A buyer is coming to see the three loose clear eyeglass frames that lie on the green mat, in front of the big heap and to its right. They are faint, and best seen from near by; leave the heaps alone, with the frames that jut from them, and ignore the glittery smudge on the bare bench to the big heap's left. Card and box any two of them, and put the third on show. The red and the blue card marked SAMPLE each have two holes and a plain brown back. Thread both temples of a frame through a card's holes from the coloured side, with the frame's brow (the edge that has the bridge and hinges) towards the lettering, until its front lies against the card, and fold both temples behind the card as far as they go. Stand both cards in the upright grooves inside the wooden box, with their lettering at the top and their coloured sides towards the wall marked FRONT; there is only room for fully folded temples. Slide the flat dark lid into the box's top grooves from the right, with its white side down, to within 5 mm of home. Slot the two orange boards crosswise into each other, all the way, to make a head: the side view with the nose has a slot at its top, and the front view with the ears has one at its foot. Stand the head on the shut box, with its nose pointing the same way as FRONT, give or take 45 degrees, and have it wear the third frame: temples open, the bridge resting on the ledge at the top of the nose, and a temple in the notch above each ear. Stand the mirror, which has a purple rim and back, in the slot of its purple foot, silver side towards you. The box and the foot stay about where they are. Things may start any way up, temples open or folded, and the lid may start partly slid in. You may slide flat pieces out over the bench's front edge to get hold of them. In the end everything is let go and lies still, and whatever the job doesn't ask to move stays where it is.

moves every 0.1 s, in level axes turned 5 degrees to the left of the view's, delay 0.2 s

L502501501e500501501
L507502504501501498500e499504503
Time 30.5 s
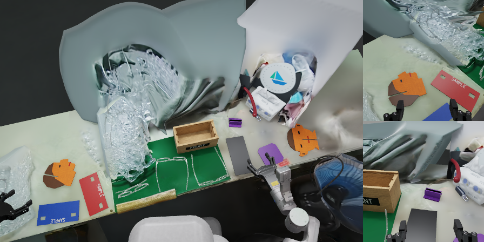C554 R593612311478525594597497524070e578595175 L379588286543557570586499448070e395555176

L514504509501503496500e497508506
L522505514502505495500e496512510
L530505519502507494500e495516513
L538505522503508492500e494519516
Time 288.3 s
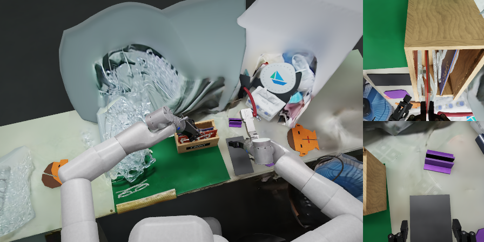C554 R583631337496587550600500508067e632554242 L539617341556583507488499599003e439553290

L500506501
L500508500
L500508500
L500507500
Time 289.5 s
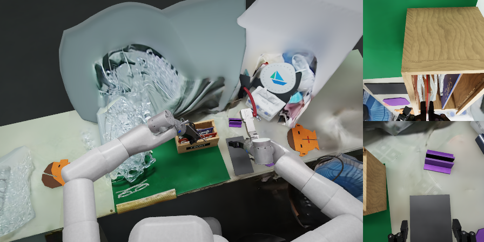C554 R583631337496587550600500508067e632554242 L539623341555583508488499599003e440555290

L500505500
L500505500
L500505499
L500504499
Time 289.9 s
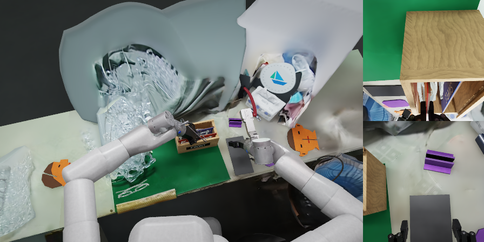C554 R583631337496587550600500508067e632554242 L539625341555583508488499599003e440556290

L500504500e502497501
L500503500e502496501
hold
hold
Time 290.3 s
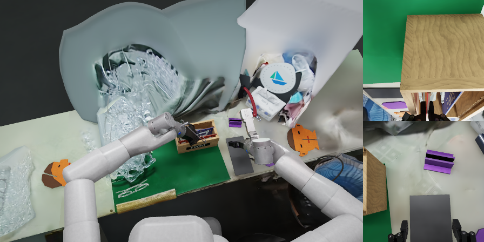C554 R583631337496587550600500508067e632554242 L539627341555583507488499599003e441556290

hold
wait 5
L500500500500500500514
L500500500500500500509
L500500500500500500506
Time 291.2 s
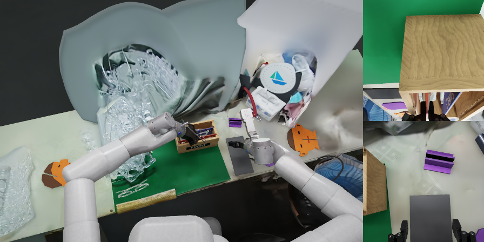C554 R583631337496587550600500508067e632554242 L539627341555583508488499599005e441556290

hold
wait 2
L500494500
L500488500
L500485500
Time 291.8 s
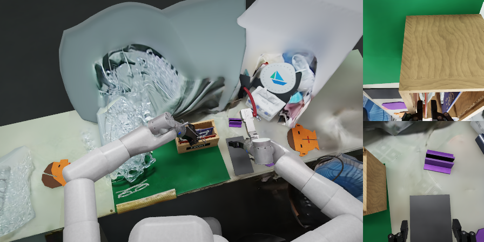C554 R583631337496587550600500508067e632554242 L539625341555583507488499599012e440555290

L500484500
L499484501
L499484501
L499484501
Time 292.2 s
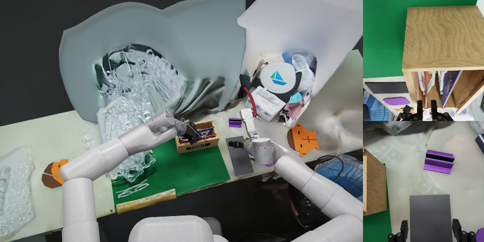C554 R583631337496587550600500508067e632554242 L539620341555583507488499599012e440553290

L499486501
L499492501
L499497501
hold
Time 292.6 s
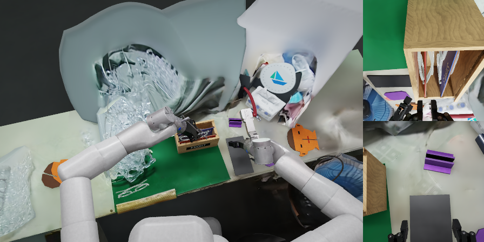C554 R583631337496587550600500508067e632554242 L539615341555583508488499599012e439550290

hold
L501499499498499499500e500501500
L505497494496499495500e498505499
L510494489492498490500e493510498
L514490484488497485500e490516496
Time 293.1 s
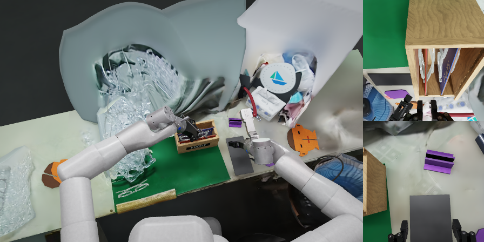C554 R583631337496587550600500508067e632554242 L540614340558582506488502599012e438552290

L516483484485496480500e486521494
L515475485483494475500e483525491
L510467490481492472500e480528488
L503460498481490470500e478529485
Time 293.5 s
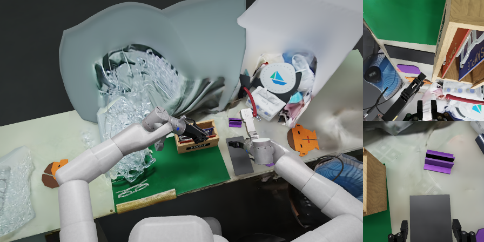C554 R583631337496587550600500508067e632554242 L548604333582557493486530594012e433560287

L493453508480488468500e477530482
L480449519480486467500e476530479
L466448530481483466500e475530476
L451451538482481466500e474528473
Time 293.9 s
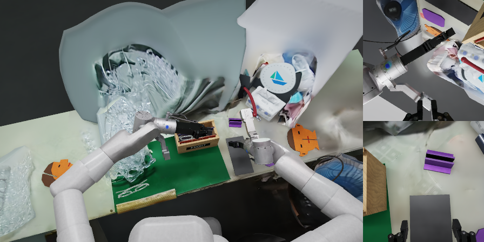C554 R583631337496587550600500508067e632554242 L546585336598518497492558581012e425569281

L435457544482479467500e474526470
L421463547483478468500e474523468
L411472547485477471500e475519468
L404481543486477473500e477516468
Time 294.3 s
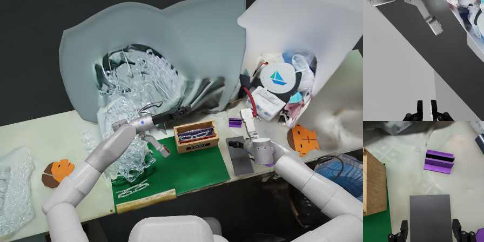C554 R583631337496587550600500508067e632554242 L521564353592471527506577563012e415579270

L401488538487477476500e478513468
L402495531488479479500e480509470
L407499523490481481500e483506473
L416503517492483484500e485504476
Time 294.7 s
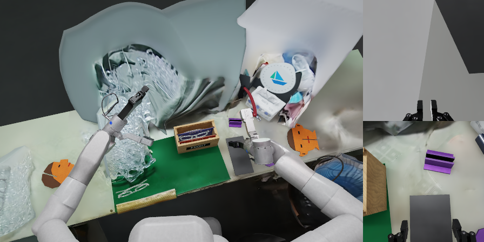C554 R583631337496587550600500508067e632554242 L481556370563450560518584551012e407584259

L428505511493485487500e488502479
L441505507495488490500e490501483
L458505503496492493500e493500488
L475504502497495496500e495500492
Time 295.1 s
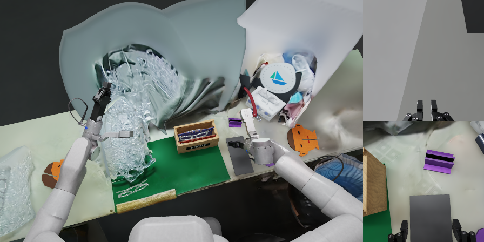C554 R583631337496587550600500508067e632554242 L451556375537446576525584547012e402585251

L490503500e498500496
L497502500
L499502500
hold
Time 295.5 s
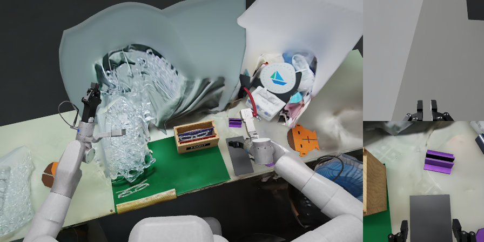C554 R583631337496587550600500508067e632554242 L445557376532447578526585547012e400585248

hold
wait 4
L497500500e500500500
L491500501499498498500e499500498
L481500503498496495500e498500497
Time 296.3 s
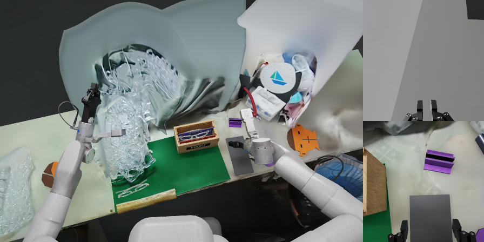C554 R583631337496587550600500508067e632554242 L445557376532447579526585546012e400585248

L472501503497494493500e498500495
L463502503497492491500e497501493
L456505503496490488500e496501491
L449508502494489486500e495500490
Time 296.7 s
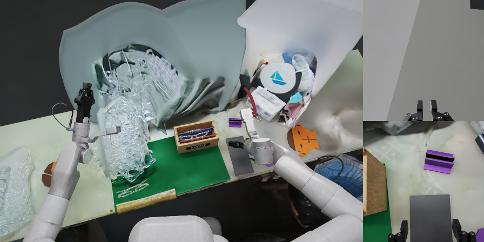C554 R583631337496587550600500508067e632554242 L431558377517448584532583545012e399586245

L443511500493488485500e494500488
L438515497492487484500e494499486
L436520494491486483500e493499486
L434525491491485482500e493498485
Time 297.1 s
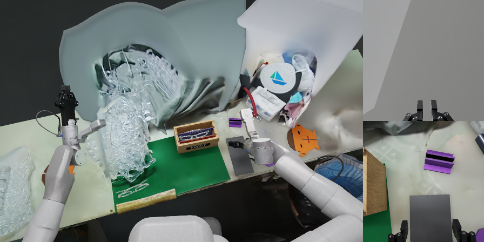C554 R583631337496587550600500508067e632554242 L410562378493455589542580544012e397585241

L435530487490486481500e493497485
L437534483489486481500e493497484
L440538480488486480500e493496484
L446541477487487479500e493495484
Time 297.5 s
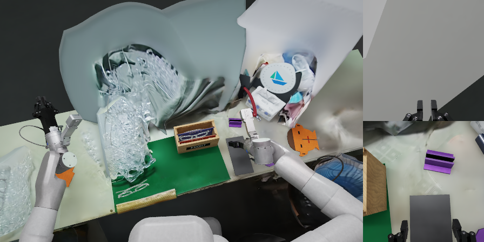C554 R583631337496587550600500508067e632554242 L382575373463475590554573542012e394584235

L453542473487488479500e492494484
L461543471487489479500e492493484
L469545470487490479500e493492485
L478543469487492480500e493492486
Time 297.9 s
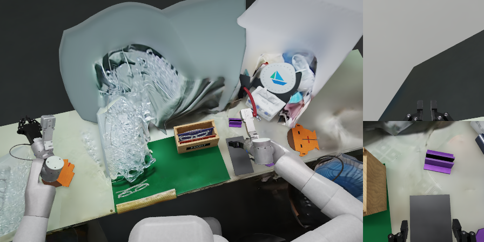C554 R583631336496587550600500508067e632554242 L362593362445508583569560540012e391582229

L486541468486493480500e493491486
L495538469487494480500e493490487
L502533471488496480500e494490488
L508529472488498481500e494490489
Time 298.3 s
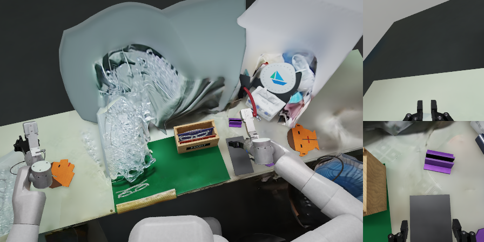C554 R583631336496587550600500508067e632554242 L356612349444542572581544538012e389579223

L514525473488499482500e495490490
L519521475489500483500e495490491
L521517478491501484500e496491492
L522513479491502486500e496491493
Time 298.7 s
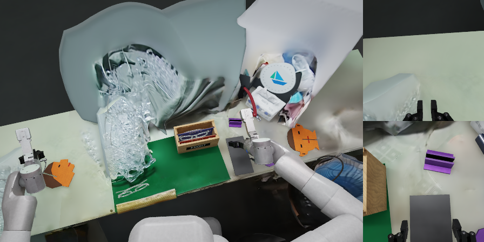C554 R583631336496587550600500508067e632554242 L364624337461570560592523532012e386574219

L524510481492502487500e496491494
L524506484493502488500e497492495
L521504485494503490500e497493496
L518502488495503491500e498494496
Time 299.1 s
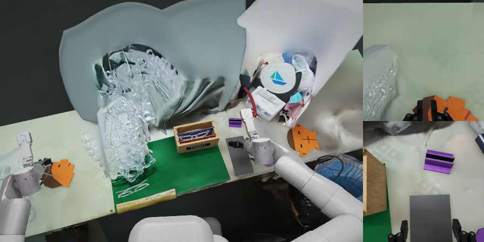C554 R583631336496587550600500508067e632554242 L374628329478582552596508527012e385571217

L515502490496502493500e498496498
L511501494498501495500e499497498
L506500496499501497500e499498499
L502500498e500499500
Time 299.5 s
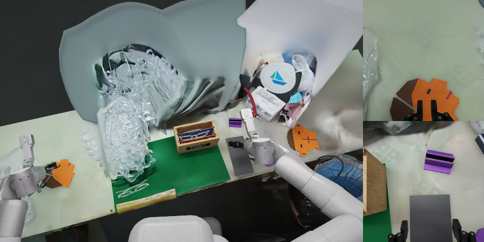C554 R583631336496587550600500508067e632554242 L379629326487586549597501525012e384569216

hold
hold
hold
hold
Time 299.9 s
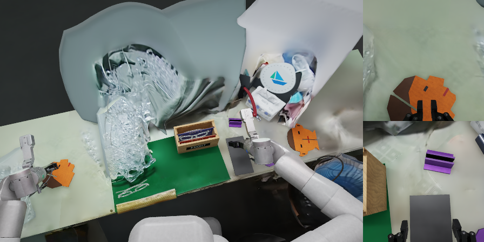C554 R583631336496587550600500508067e631555244 L380629326488586549597500524012e384569216

R499510511
R498520522
R497518517
R497517517500500499500
R498518520
R497517518
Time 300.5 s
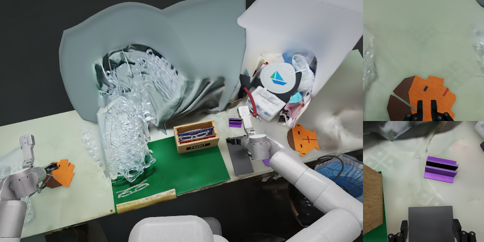C554 R583637344497586550600499508067e628558248 L380629326488586549597500524012e384569216

R497515514
R498513512
R498511509
R499509507
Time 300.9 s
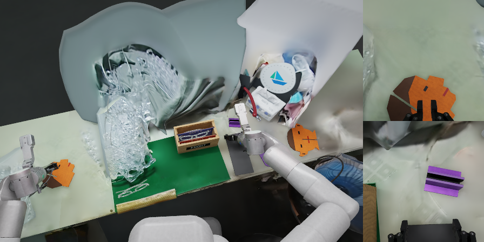C554 R582643350497586550600499508067e624562253 L380629326488586549597500524012e384569216

R499506504
R500506501
R500507500
R500509500
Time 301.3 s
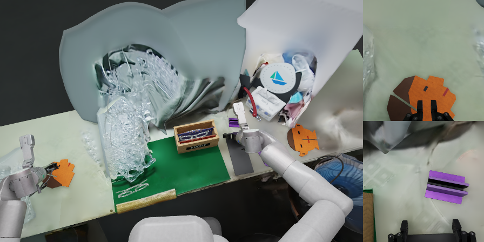C554 R581646352497586550600499508067e623563255 L380629326488586549597500524012e384569216

R500507500
R500506499
R500506500
R500505499
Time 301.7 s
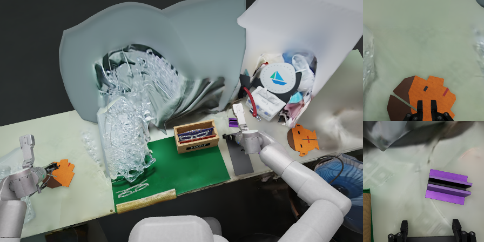C554 R581648353496586551600499508067e622564256 L380629326488586549597500524012e384569216

R501505497
R501505496
R501505496
R501505496
R501505496
R501505496
R501505496
R501505496
R501505496
R501505496
R501505496
R501505496
R501503492
R502501488
R504501479
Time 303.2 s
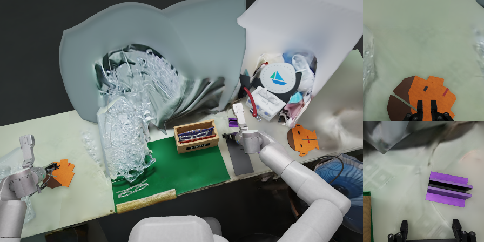C554 R581648353496586551600499508067e623564255 L380629326488586549597500524012e384569216

R506501472
R507502467
R507502466
R506493478499500501500
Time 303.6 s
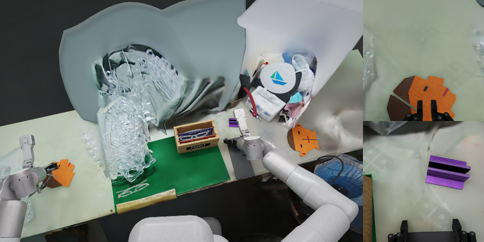C554 R583648342496586551600499508067e627562249 L380629326488586549597500524012e384569216

R503484492500501502500
R504484493504504507500
R504490485507507512500
R509500475506509514491
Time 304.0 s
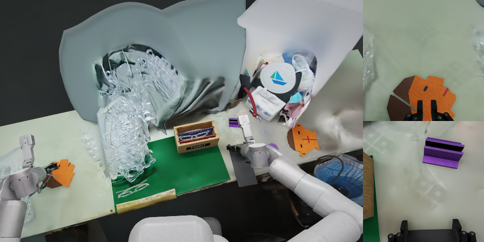C554 R582643338492585553600505506067e631558242 L380629326488586549597500524012e384569216

R508502472505508515491
R509502472506508515489
R510503472506509514494
R509505470505509514492
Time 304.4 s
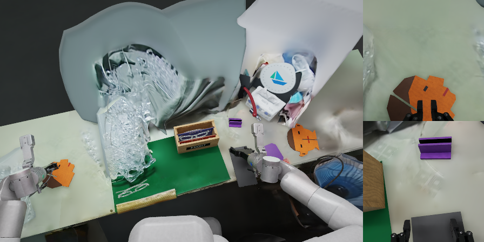C554 R584642330481575563596528497057e635553231 L380629326488586549597500524012e384569216

R508504471505509514495
R508504471505509514492
R507503471505508515494
R507504471505508515492
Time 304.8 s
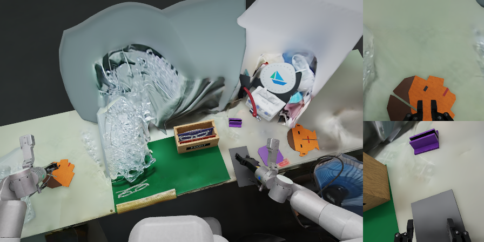C554 R586641319473561575585552488047e637547223 L380629326488586549597500524012e384569216

R508504471505509514494
R507504471505509514492
R507504472505509514494
R506504474505508513492
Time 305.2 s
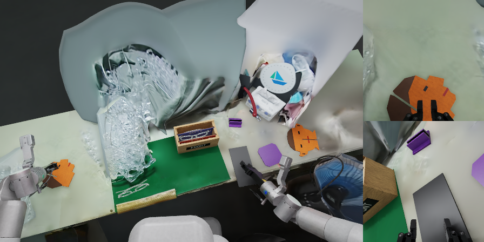C554 R588640310471548583571569485039e638545220 L380629326488586549597500524012e384569216

R504505478504506511495
R503504482503505509500
R502503489502503505500
R501503491501502504495
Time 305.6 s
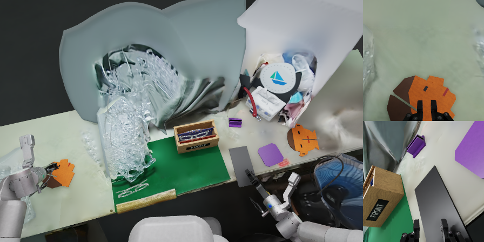C554 R590640302472537589556581484032e637547220 L380629326488586549597500524012e384569216

R502501492502503505495
R502502491502503505500
R501502491501502504500
R501502492501502504500
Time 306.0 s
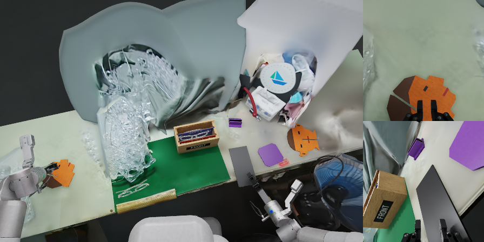C554 R590641299473532591550585485027e637549220 L380629326488586549597500524012e384569216

R502501492502503504500
R501502493501502503500
R500502496
hold
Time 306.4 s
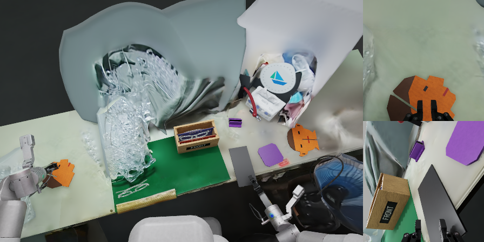C554 R591641297474528592545588486027e637551219 L380629326488586549597500524012e384569216

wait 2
R500504493503504506500
R500508486506507513500
R498517478505508515500
R501520474503509514500
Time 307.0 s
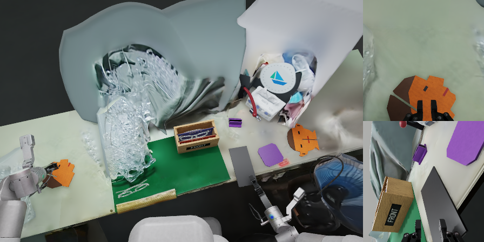C554 R590640296476518595534594491027e635557215 L380629326488586549597500524012e384569216

R501516480501506509500
R500512488502505509500
R499509493504506510500
R499509493503506509500
